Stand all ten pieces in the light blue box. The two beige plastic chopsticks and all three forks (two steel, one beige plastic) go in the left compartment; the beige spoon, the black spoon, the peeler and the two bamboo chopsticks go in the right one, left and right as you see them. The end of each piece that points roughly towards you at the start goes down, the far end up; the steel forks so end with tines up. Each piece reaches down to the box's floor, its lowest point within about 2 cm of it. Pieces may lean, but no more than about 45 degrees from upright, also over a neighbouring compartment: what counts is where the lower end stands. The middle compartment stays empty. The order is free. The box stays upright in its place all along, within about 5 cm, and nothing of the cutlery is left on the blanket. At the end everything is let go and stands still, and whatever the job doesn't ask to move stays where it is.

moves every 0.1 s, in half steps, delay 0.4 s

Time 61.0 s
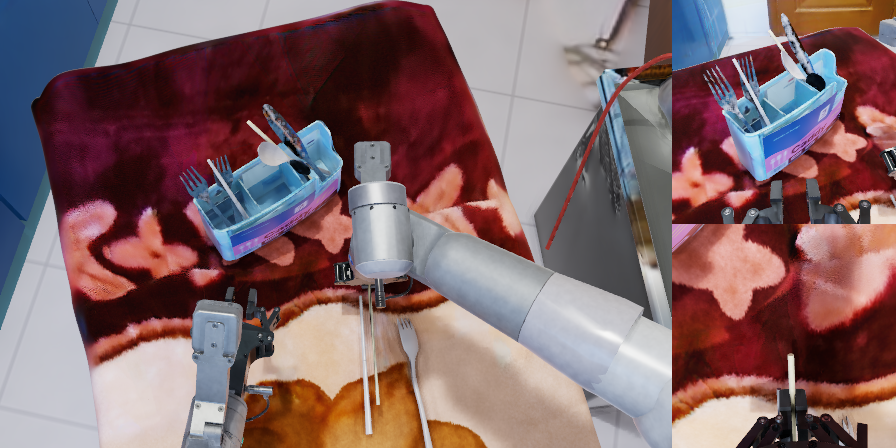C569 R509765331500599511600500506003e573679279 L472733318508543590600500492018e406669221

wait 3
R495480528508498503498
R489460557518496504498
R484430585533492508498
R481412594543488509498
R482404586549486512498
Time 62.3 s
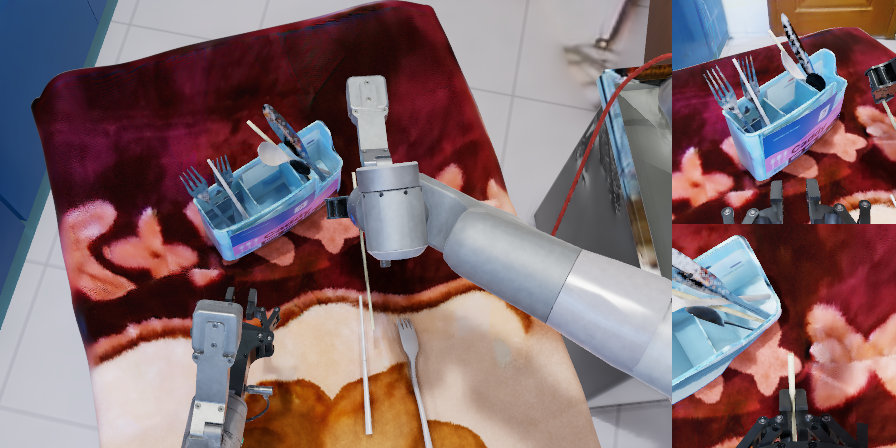C569 R505745353489589544599505516003e580673283 L472733318508543590600500492018e406669221

R493434525551486512498
R493442521549484512498
R489450523549484512498e520520480
R487456525549486512498e506526481
R477476524539490511498
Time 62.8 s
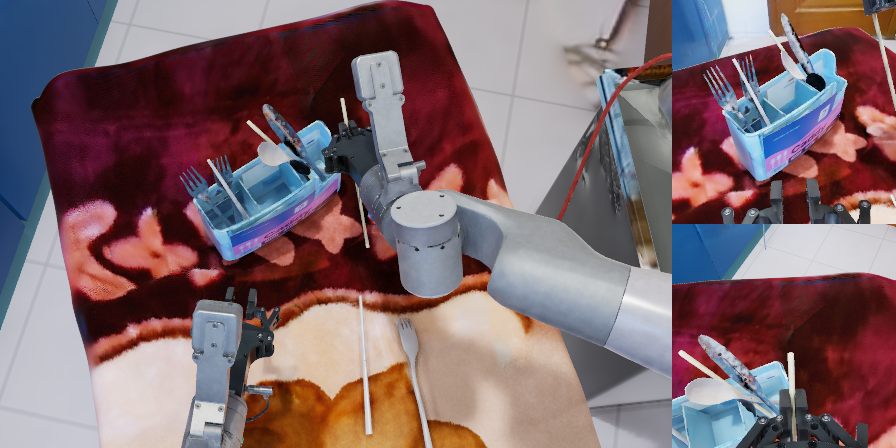C569 R501721366472556578595504531003e592671282 L472733318508543590600500492018e406669221

R463488522535492508498
R453514521526492505498
R455542521516494504498
R475564511506498501498
R490582501
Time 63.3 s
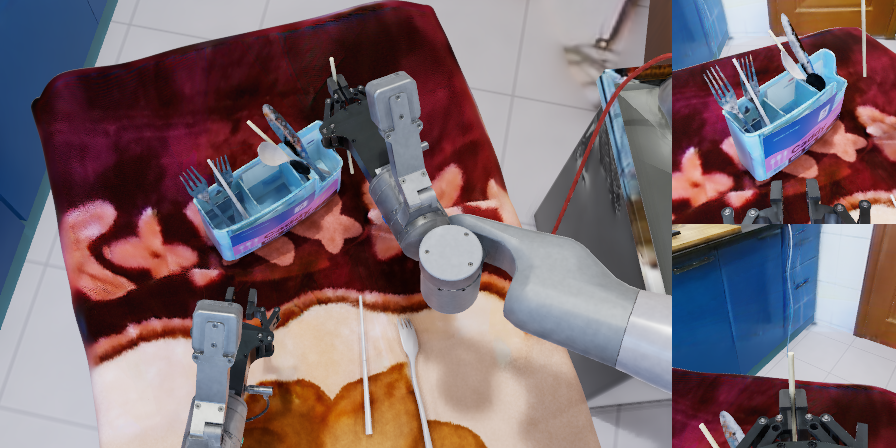C569 R497708373458515589590498543003e594675279 L472733318507543590600500492018e406669221

R498588498
R498588496
R498570496e449530472
R498554496e456522477
R500528498
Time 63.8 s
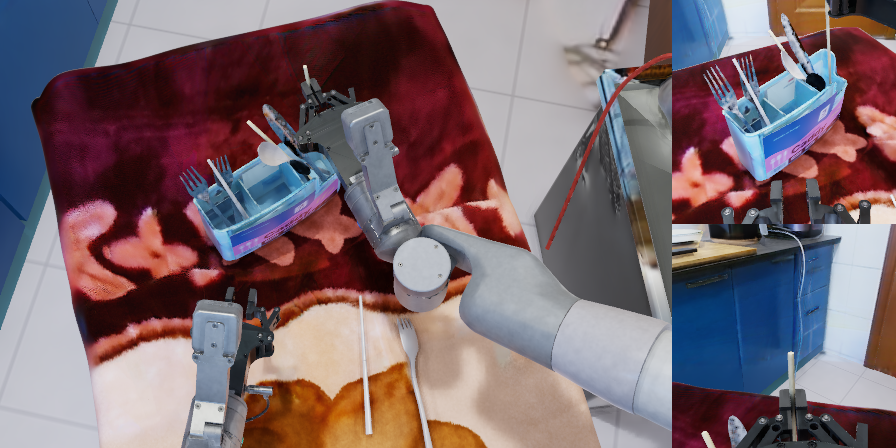C569 R490720377455505589589496546003e580681277 L472733318507543590600500492018e406669221

R500512498
hold
hold
hold
hold
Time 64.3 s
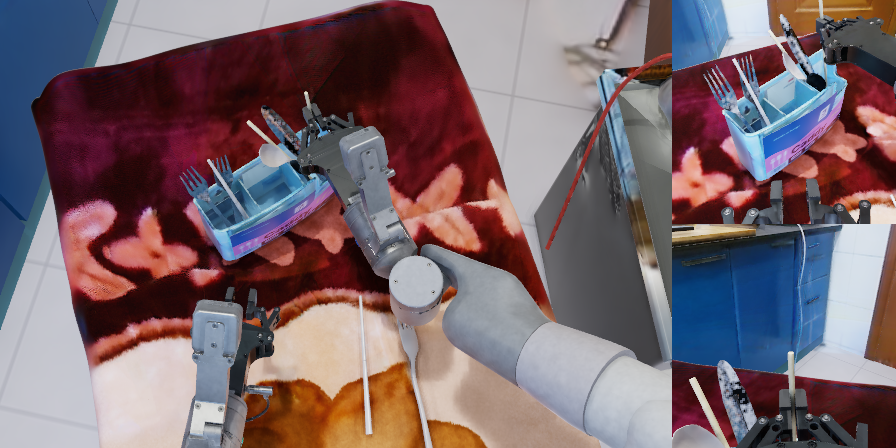C569 R490733377455505589589495546003e571686273 L472733318507543590600500492018e406669221

hold
hold
hold
R500500500500500500516
R500500500500500500516
R500500500500500500513
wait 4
R511496475 L529514497498496500500
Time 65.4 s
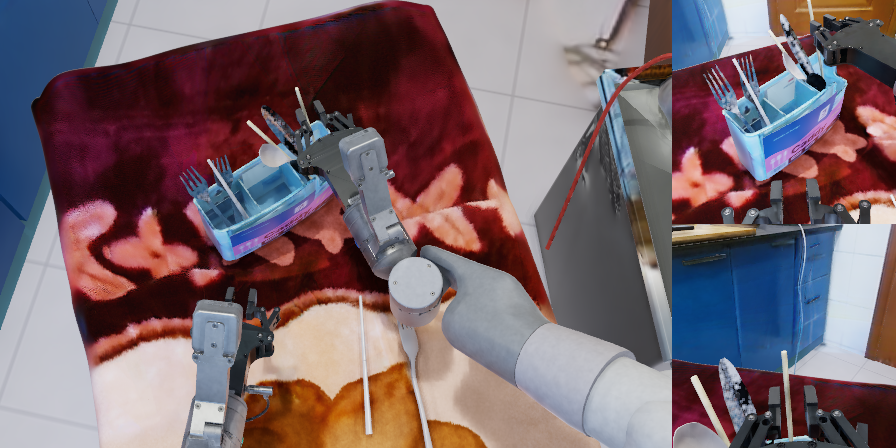C569 R490733376455505589589496546017e573686272 L472733318507543590600500492018e408671222

R524492452 L557530495494490499500
R554494430492500497500 L596548489476486497500
R574492418485502494500 L612558487460480497500
R599488427481502492500 L614542493454480497520e606574559
R610488440479500492500 L601538494448482494520e607562549
R623490460477502491500e626460458 L585534496447484492514
R626488468475504491500e614454453 L579530499447488490500
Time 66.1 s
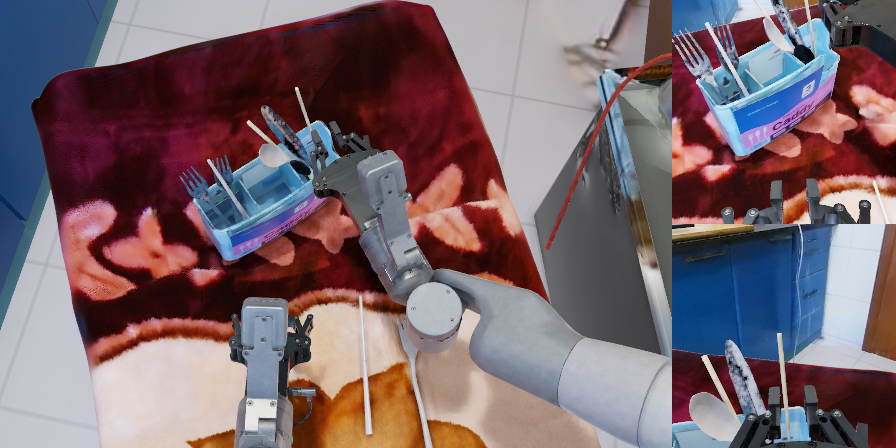C569 R497731366456509589589496545017e587686271 L483741316498554584600501502018e416678229

R626488472477504491500 L574528503447490490500
R622488472481502492500 L572528504447490490500
R605498476485502494500 L557526515456494495500e573450581
R593506481489502495500 L556534506460496493500
R562520485493502495500 L540538505474498495500
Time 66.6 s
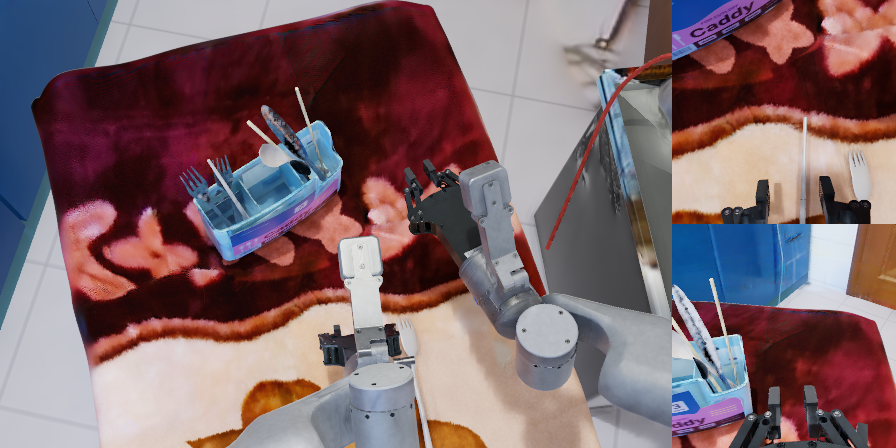C569 R526729354459531586590499544017e618676263 L506753311493588546599499516038e441689243

R539528492 L530538503484498496500
R515520494 L512522501492500499500e523492511
R510510497 L506506501e507490509
L499498506
L502498504
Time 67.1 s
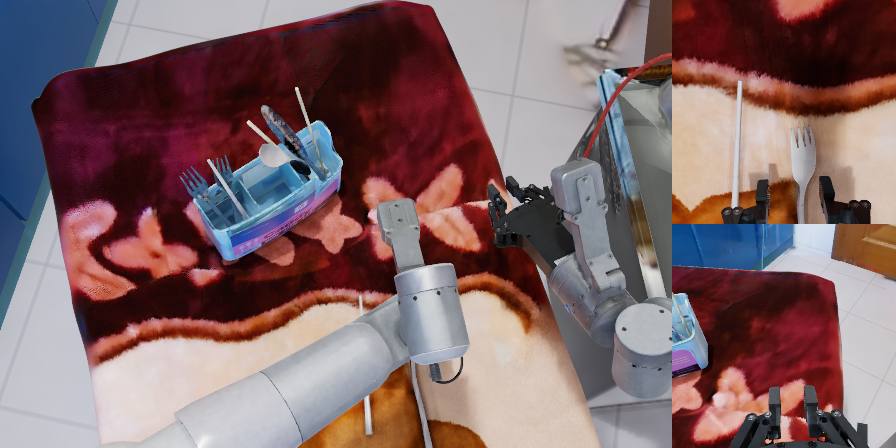C569 R547731349462541582591500542017e632665256 L520763311498599513598500520038e458681258

hold
hold
hold
hold
hold
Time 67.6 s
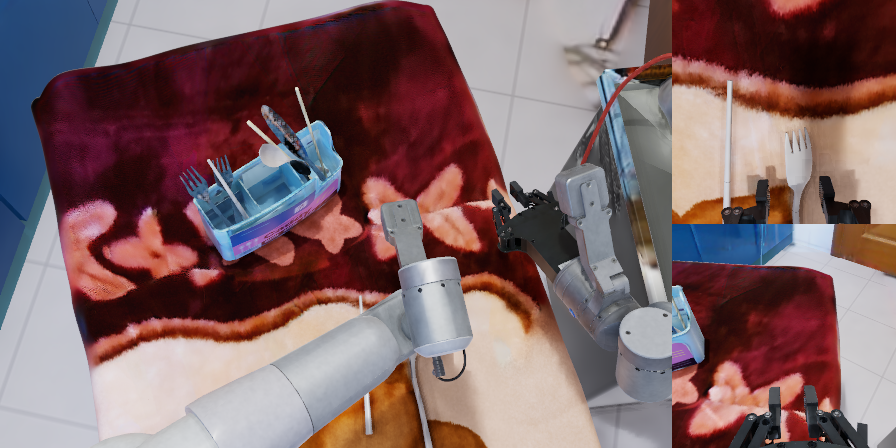C569 R549732349462542582591500542017e632665255 L521765311498599510598500520038e461681259

L501510510500506500500
L504522521500512500500
L500530516500508500500
L499534506
L498530498500500502493
L501522494500500502493
L500510496500500500464
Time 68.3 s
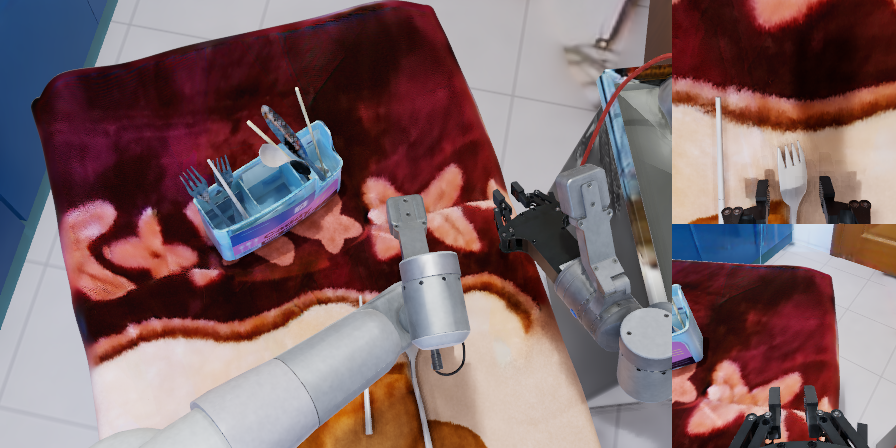C569 R549733349462542582591500542017e633665255 L522767314499599510599499515038e463680260

L498506498498500500468
L498502498498500500481
hold
hold
hold
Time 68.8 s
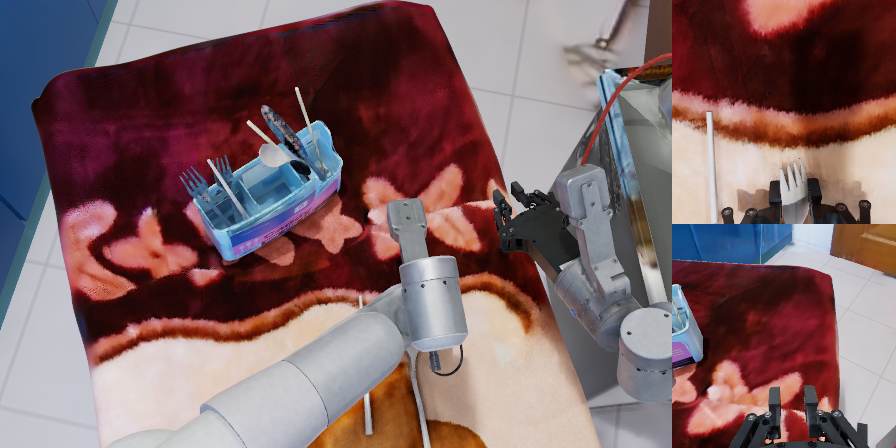C569 R549733349462542582591500542017e633665255 L522772315499599511599500515012e465681260

L498488498
L498472498
L500458504
L499448506
L499466506
L499488506
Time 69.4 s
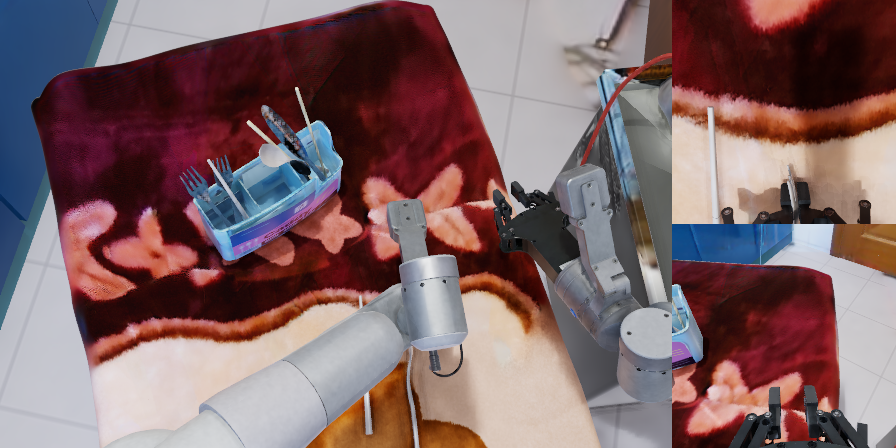C569 R549732349462542582591500542017e633665255 L522770313498600509599500515004e464680260

L498498504
hold
hold
hold
hold
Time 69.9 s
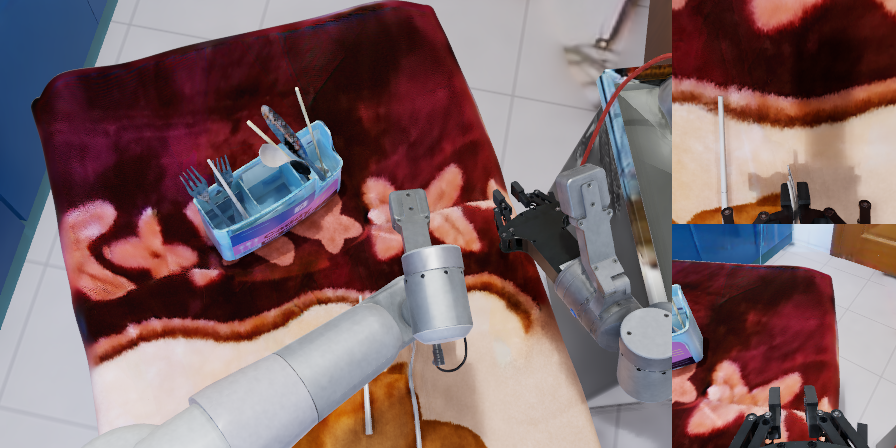C569 R549732349462542582591500542017e633665255 L522764314499599510599500515004e461679261

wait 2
L481480522508500501497
L463460544516498500497
L442434566530498499497
L435418573538498500497
L432406569544498501497
L434400563548498500497e413462488
L434400551552498500497e412464480
L430402544554498502497
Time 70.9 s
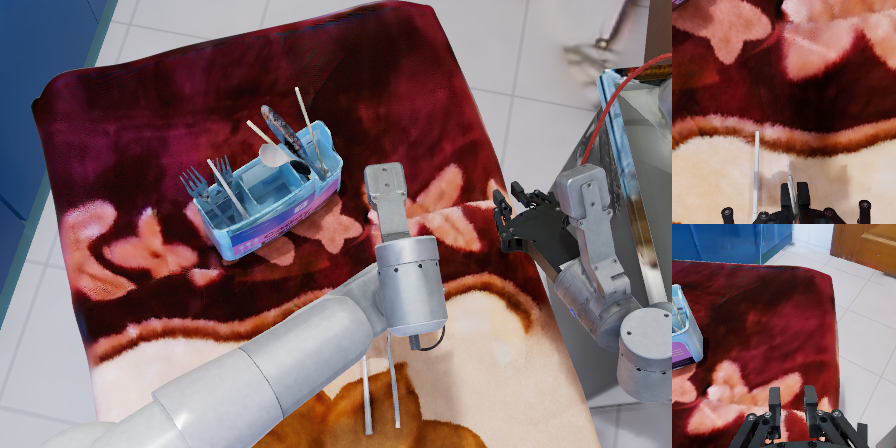C569 R549732349462542582591500542017e633665255 L511752326498596529599497516004e450675260

L436410531554498502497
L437414525554498500497
L438424515552498500497
L434432512552496502497
L434444510550498502497
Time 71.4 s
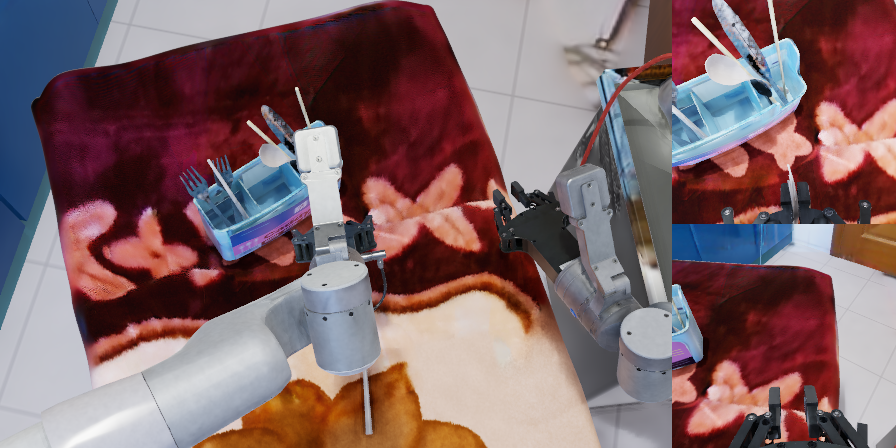C569 R549732349462542582591500542017e633665255 L495728340496574567598491517004e431669255

L432450512550498502497e466518446
L429468518544496501497e477524453
L431482524538496500497
L438506531528498501497
L446530534518498500497
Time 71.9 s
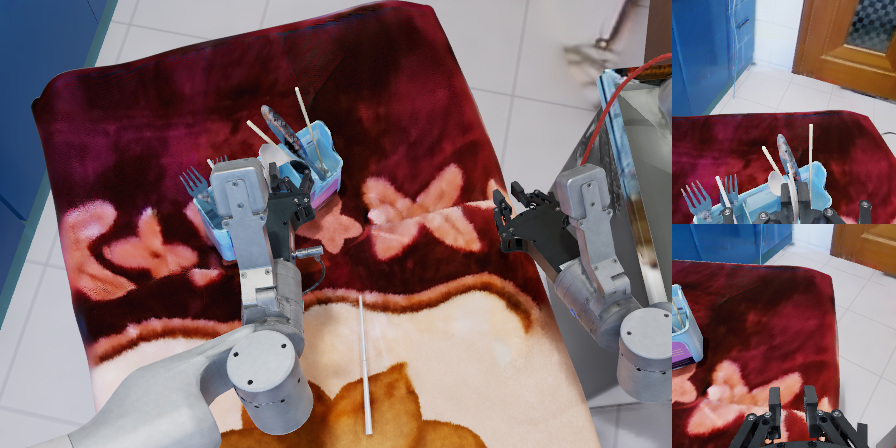C569 R549732349462542582591500542017e633665255 L478706346493532595598484513004e418667245

L472558519508498501497
L495576505
L509592495
L509594493e537552490
L511594491e542554487
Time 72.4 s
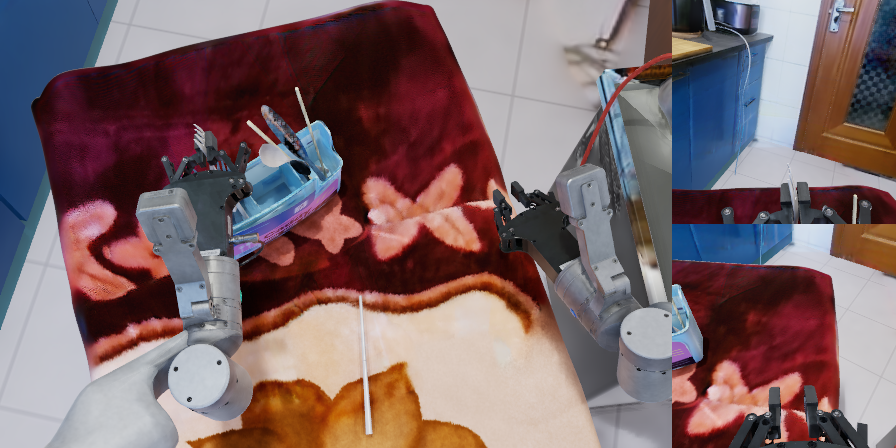C569 R549732349462542582591500542017e633665255 L463704354490504599597480510004e417672238

L507592491
L507572493
L507554495
L507530495498502500530
L507514495498502500530
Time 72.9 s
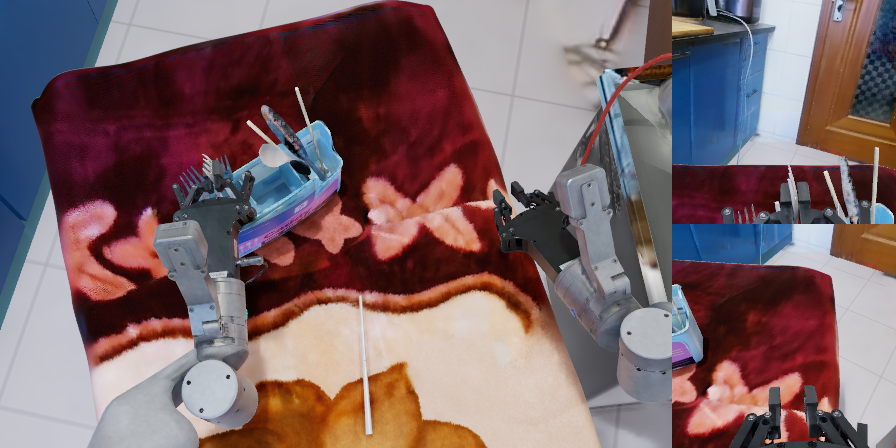C569 R549732349462542582591500542017e633665255 L463727354491503600598480510004e425683238

L504506496500500500523
L504506496500500500506
L506506497
L508504497
L506504499
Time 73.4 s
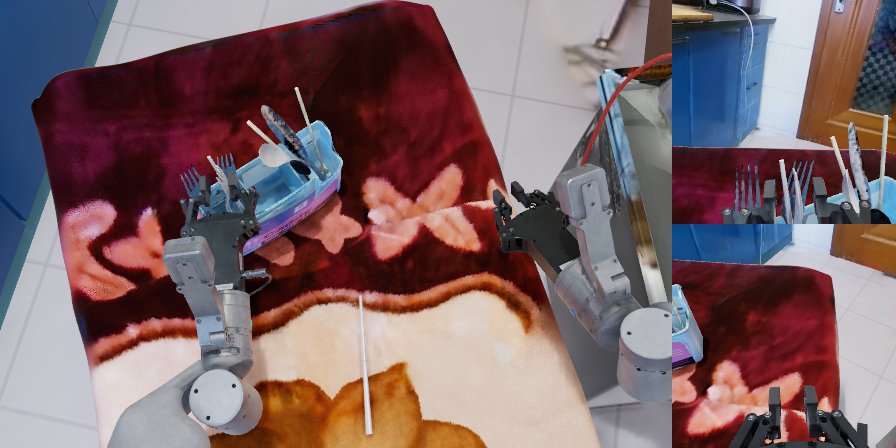C569 R549732349462542582591500542017e633665255 L463733353490503599598480510029e429686238

L504504498
hold
hold
hold
hold
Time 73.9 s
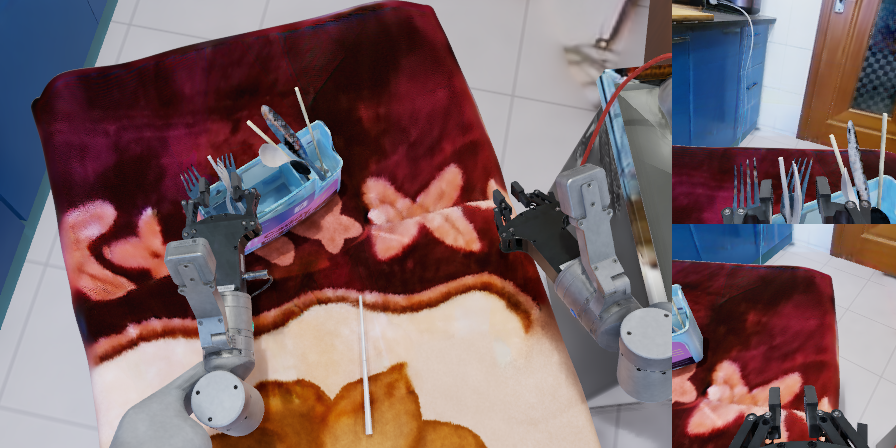C569 R549732349462542582591500542017e633665255 L463733353490503599598480510032e429686237

L503496470496502502500
L507492440492502501500
L518502417470504501500
L533512409452506500500
L547512429447508502484
L554518448447508502484e484484496
L560520465449508502489e505496513
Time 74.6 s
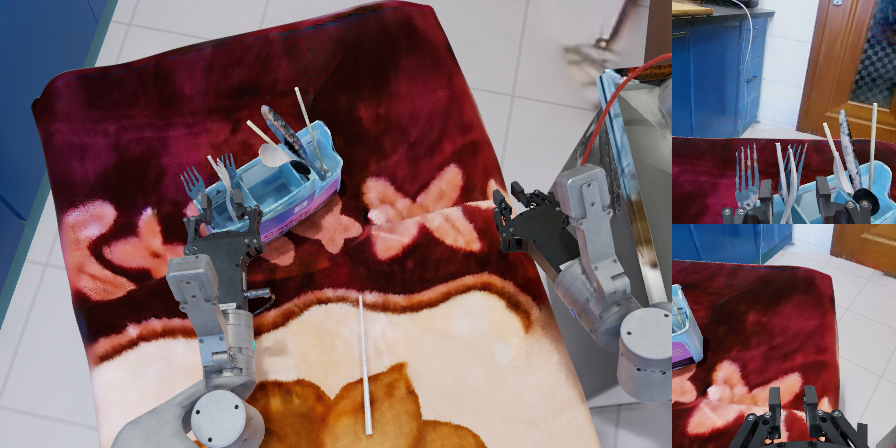C569 R549732349462542582591500542017e633665255 L465734345491510599598482510032e425684235

L556526472448506500500
L561522481448508500500
L560518487449508502500
L560520487451506502500
L560524487449506502500e562508558
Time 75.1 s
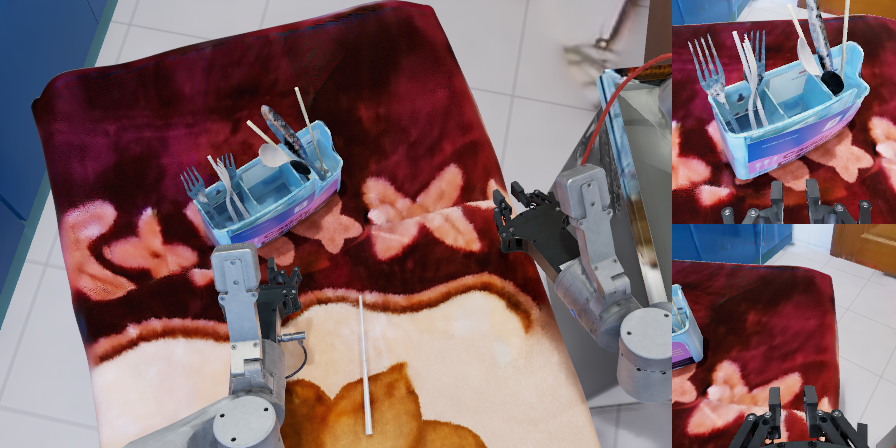C569 R549732349462542582591500542017e633665255 L478742328496557582599490512017e419679233

L562530485449506502500
L566532484450506500500
L562538483456506501500
L556542486462504502500
L537544490476502501500e562488537
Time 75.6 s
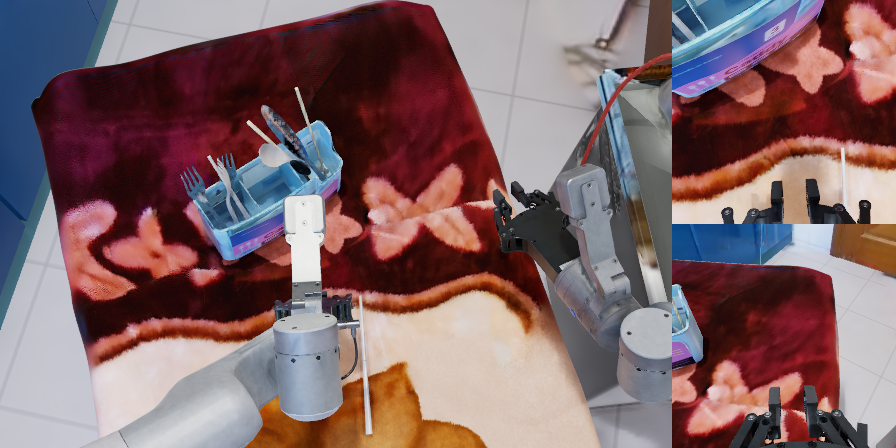C569 R549732349462542582591500542017e633665255 L495753320499592540600497508017e432679247

L523540497488500503500e541488525
L502522502
L504504502
L500496504
L500496502
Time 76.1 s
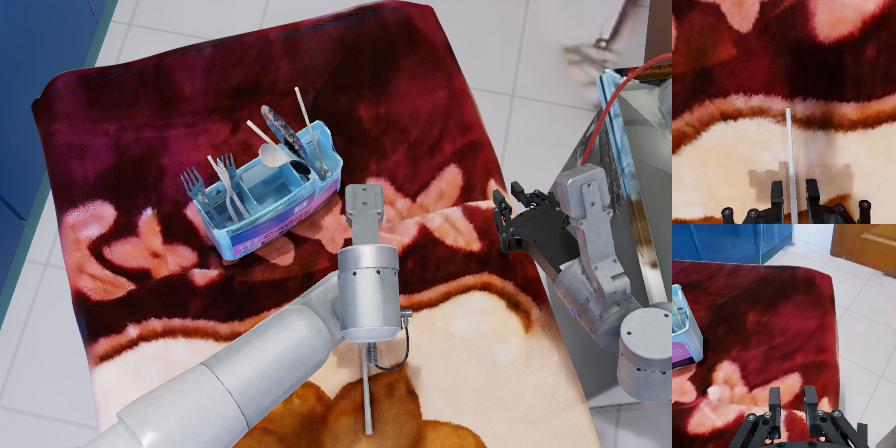C569 R549732349462542582591500542017e633665255 L507763315500599512600499505017e448679257

L500496502
L500498504
L498498502
hold
hold
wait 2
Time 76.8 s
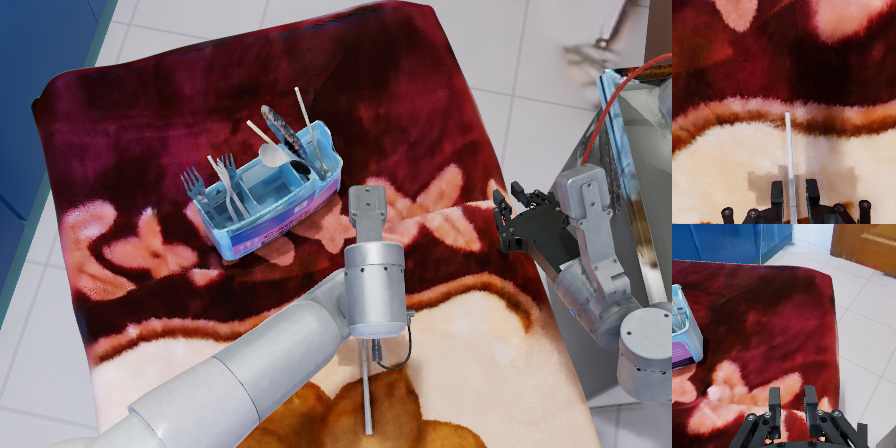C569 R549732349462542582591500542017e633665255 L507765316499599510600500505017e450679259

L496516498
L496532496
L497540492
L503536492
L505526495
L505518495
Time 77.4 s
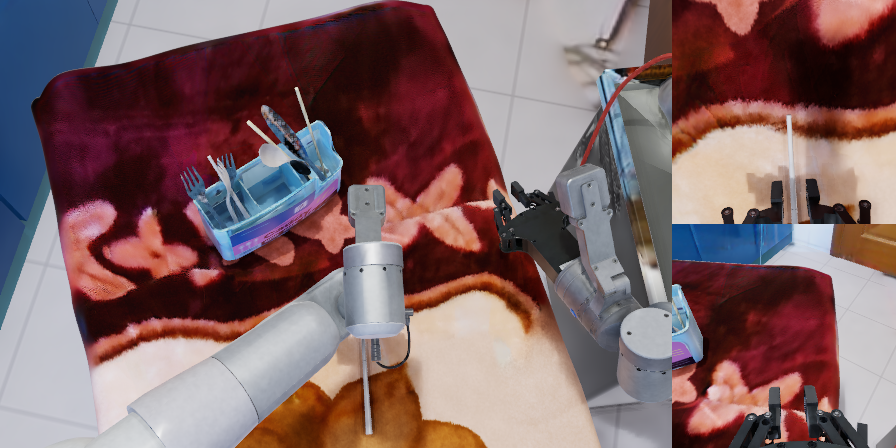C569 R549732349462542582591500542017e633665255 L507766316499599511600500505017e451679258

L505514495500500498493e501494506
L505512495500500498493e501492506
L498506500
L498506500
L498506500500500502490
